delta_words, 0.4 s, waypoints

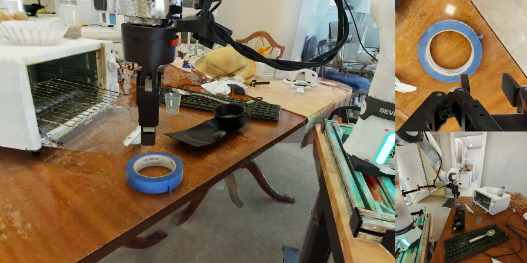R -67 187 387, -2 100 0, 14 1 -99, 41. Camera 307, 3 42 90, 100 -6 0

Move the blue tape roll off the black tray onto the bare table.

R right 10 up 2 away 2 tipright 1 close 1
